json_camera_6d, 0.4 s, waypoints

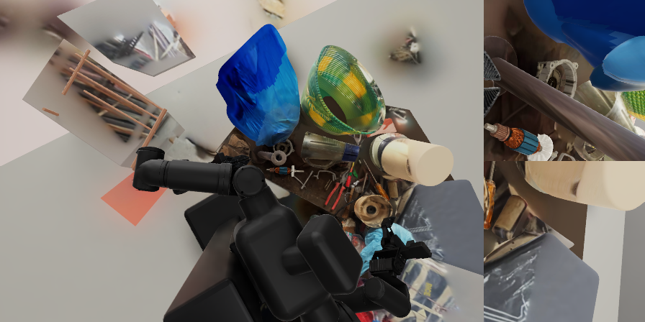R 657 272 956, 67 -40 63, 58 81 -11, 108. L 23 -5 1117, 84 -24 48, 41 87 -28, 9. Camera 1210, 0 -12 -99
{"right": {"position": [0.657, 0.272, 0.956], "rotation": [0.468, -0.441, -0.766, 0.582, 0.806, -0.108], "gripper": 0.108}, "left": {"position": [0.023, -0.005, 1.117], "rotation": [0.351, -0.436, -0.829, 0.411, 0.867, -0.282], "gripper": 0.009}}

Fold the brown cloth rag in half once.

{"right": {"position": [0.657, 0.272, 0.956], "rotation": [0.468, -0.441, -0.766, 0.582, 0.806, -0.108], "gripper": 0.108}, "left": {"position": [0.011, -0.035, 1.105], "rotation": [0.320, -0.528, -0.786, 0.405, 0.827, -0.390], "gripper": 0.000}}
